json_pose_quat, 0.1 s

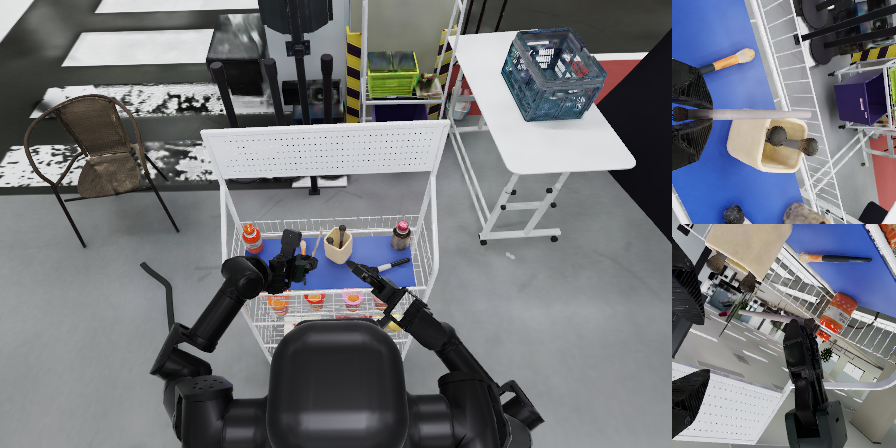R 493 -52 204, 71 70 0, -37 38 85, 54. L 548 86 146, 63 -32 -71, -39 -92 7, 9. Camera -97 -11 1277, 57 1 -82, -2 -100 -2
{"right": {"position": [0.493, -0.052, 0.204], "rotation": [0.441, 0.084, 0.702, 0.552], "gripper": 0.054}, "left": {"position": [0.548, 0.086, 0.146], "rotation": [0.108, 0.909, -0.172, 0.365], "gripper": 0.009}}

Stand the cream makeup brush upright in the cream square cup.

{"right": {"position": [0.505, -0.042, 0.203], "rotation": [0.442, 0.083, 0.702, 0.552]}, "left": {"position": [0.521, 0.034, 0.180], "rotation": [0.168, 0.837, -0.305, 0.422], "gripper": 0.000}}
